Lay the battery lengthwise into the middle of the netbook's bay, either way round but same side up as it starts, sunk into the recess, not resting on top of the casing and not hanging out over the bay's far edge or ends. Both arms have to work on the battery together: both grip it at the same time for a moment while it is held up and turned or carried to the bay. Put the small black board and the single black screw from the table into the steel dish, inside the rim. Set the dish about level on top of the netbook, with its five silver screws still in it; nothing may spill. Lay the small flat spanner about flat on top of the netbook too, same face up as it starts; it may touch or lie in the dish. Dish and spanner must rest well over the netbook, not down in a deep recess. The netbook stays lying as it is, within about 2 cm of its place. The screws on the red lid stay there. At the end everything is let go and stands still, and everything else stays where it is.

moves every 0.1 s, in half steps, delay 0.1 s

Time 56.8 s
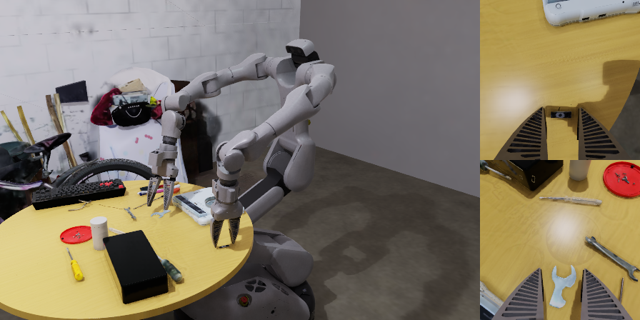C520 R421698653481590461409498541066e468606748 L484705589499599517591494540055e547579629 E500527

R492514493497508501500
R495514497
R502514497
R502514497
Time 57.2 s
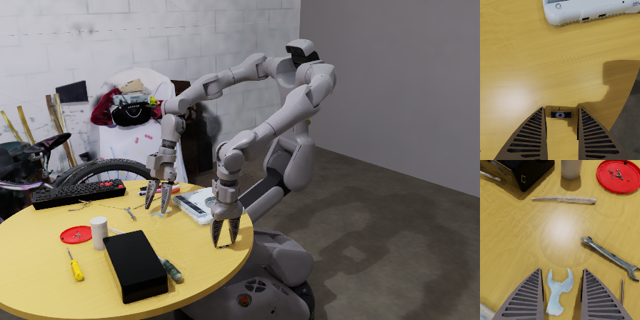C520 R419701652478589461411498545066e470608746 L484705589499599517591494540055e547579629 E500527

R501516498
R501516498
R504510498
R503506499
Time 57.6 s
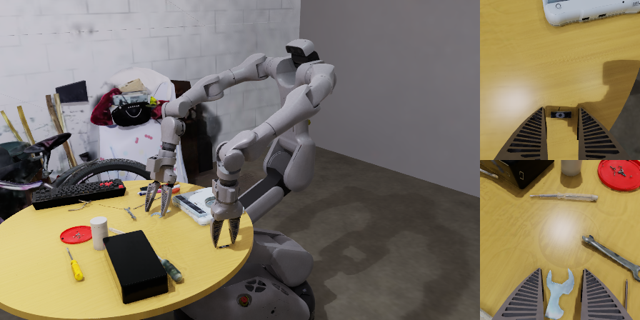C520 R419704652478589461411499545066e471609746 L484705589499599517591494540055e547579629 E500527

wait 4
L500502500
L500504500501498498500
L500504500
L499504502
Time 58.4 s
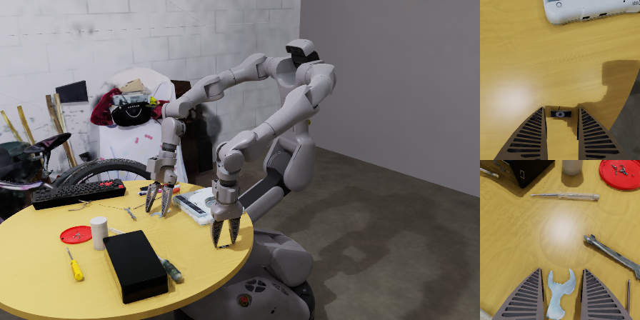C520 R419704652479589460411499545066e471609746 L484705589500599517591494541055e547579629 E500527

L499504502
L498504503
L500504504
L498504503
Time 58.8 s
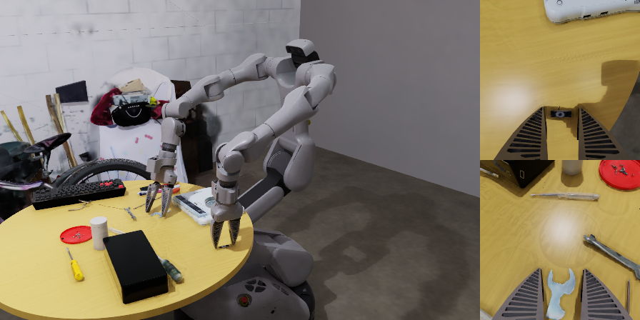C520 R419704652479589460411499545066e471609746 L484706589500599517591493541055e546580630 E500527

L498504503e491494504
L498504503e490492505
L500500500
hold
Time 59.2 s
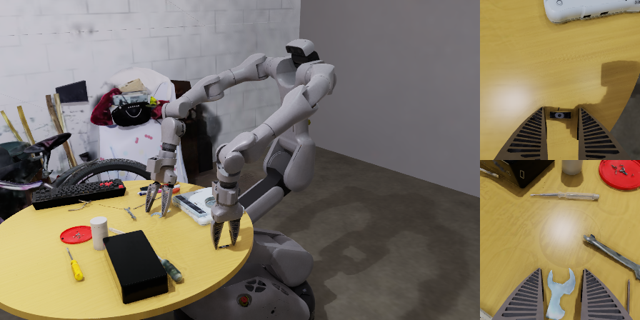C520 R419704652479589460411499545066e471609746 L484706589500599517591493541055e545580630 E500527

L500498500
hold
L500500500500500500495
L499504502500500500495
L501502503500500500495
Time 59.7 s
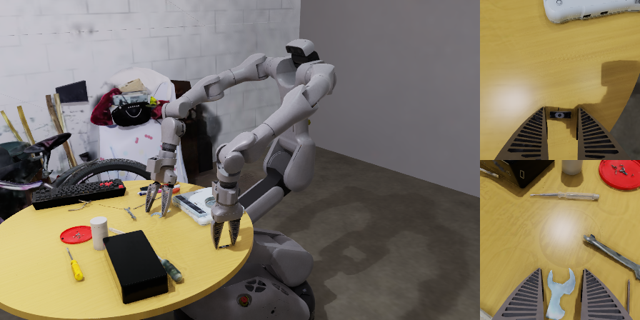C520 R419704652479589460411499545066e471609746 L484706589499599517591493541051e545579630 E500527

L502502501500500500495
L502502501501500498495
L502502501501500498495
L501502503500500500495
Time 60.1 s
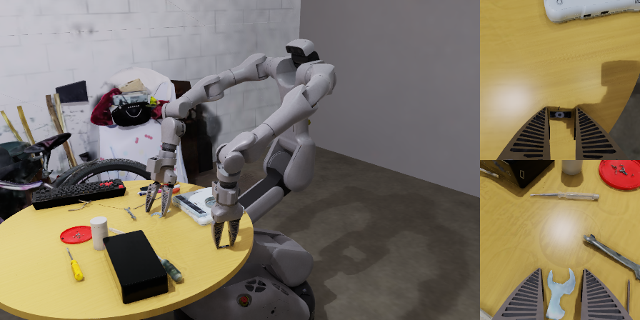C520 R419704652479589460411499545066e471609746 L484706589500599517591493542043e545579630 E500527

L501502503500500500495
L502502504501500498495
L503502502501500498495
L502502501501500498495
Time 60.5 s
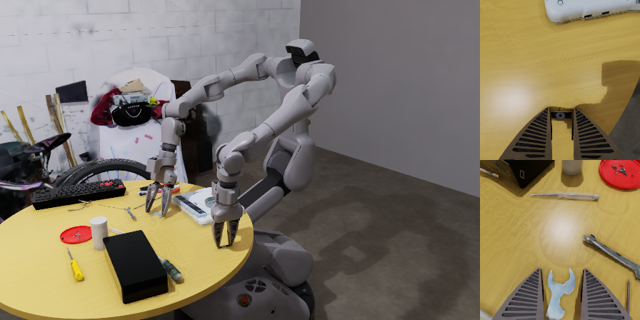C520 R419704652479589460411499545066e471609746 L484706589499599517591494542036e545579630 E500527

L502502501500500500495
L502502501500500500495
L502502501500500500495
L502502501501502498509
